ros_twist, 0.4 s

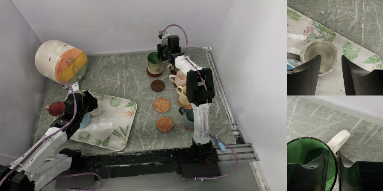R 609 -177 121, 80 35 -50, 38 -92 -4, 15. L 296 222 143, 88 -4 -46, 10 -96 27, 38. Camera -140 -40 909, 50 -2 -87, -7 -100 -2

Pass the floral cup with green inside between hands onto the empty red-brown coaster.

right_twist: {linear: {x: 0.000, y: 0.000, z: -0.012}, angular: {x: 0.00, y: 0.00, z: 0.00}}
right_gripper: {position: 0.000}
left_twist: {linear: {x: 0.001, y: -0.011, z: -0.010}, angular: {x: 0.00, y: 0.00, z: 0.00}}
left_gripper: {position: 0.038}
